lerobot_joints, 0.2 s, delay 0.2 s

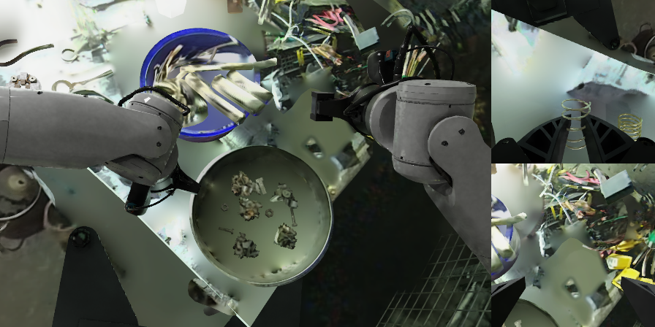R joints -34 -29 44 -119 146 51 -82, 459 -202 198, 53 9 -84, 17 -99 -1, 89. L joints -8 -54 27 -115 21 -23 -62, 342 81 25, 8 -2 -100, 26 96 0, 20. Camera 104 6 852, 34 -8 -94, 11 -99 13
{"right_j1.pos": -33.6, "right_j2.pos": -28.6, "right_j3.pos": 43.7, "right_j4.pos": -119.4, "right_j5.pos": 145.6, "right_j6.pos": 50.8, "right_j7.pos": -82.0, "right_grip.pos": 99, "left_j1.pos": -8.4, "left_j2.pos": -53.8, "left_j3.pos": 27.4, "left_j4.pos": -114.6, "left_j5.pos": 20.8, "left_j6.pos": -23.1, "left_j7.pos": -61.8, "left_grip.pos": 22}

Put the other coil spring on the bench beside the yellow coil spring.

{"right_j1.pos": -33.6, "right_j2.pos": -28.6, "right_j3.pos": 43.7, "right_j4.pos": -119.4, "right_j5.pos": 145.6, "right_j6.pos": 50.8, "right_j7.pos": -82.0, "right_grip.pos": 99, "left_j1.pos": -7.3, "left_j2.pos": -54.2, "left_j3.pos": 27.9, "left_j4.pos": -114.0, "left_j5.pos": 22.1, "left_j6.pos": -22.7, "left_j7.pos": -61.0, "left_grip.pos": 17}
